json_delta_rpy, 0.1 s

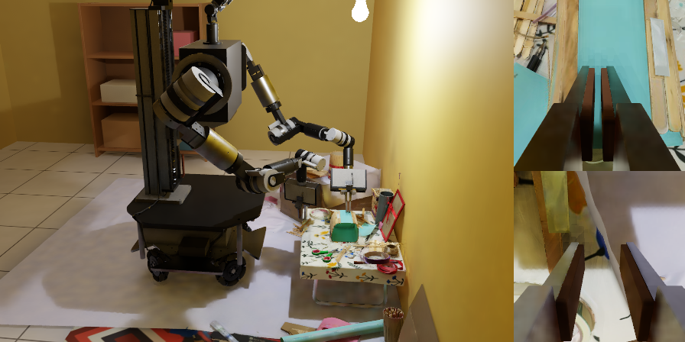R 418 106 19, 5 19 -98, -94 33 2, 20. L 599 9 103, 1 -64 -77, -100 -2 0, 3. Base. Camera 445 -1801 914, -11 93 -34, 99 12 0

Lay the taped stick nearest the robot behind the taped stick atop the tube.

{"right": {"position": {"x": -0.6, "y": -1.8, "z": 0.2}, "rotation": {"roll": 0.0, "pitch": -0.1, "yaw": 0.2}, "grip": 0.27}}
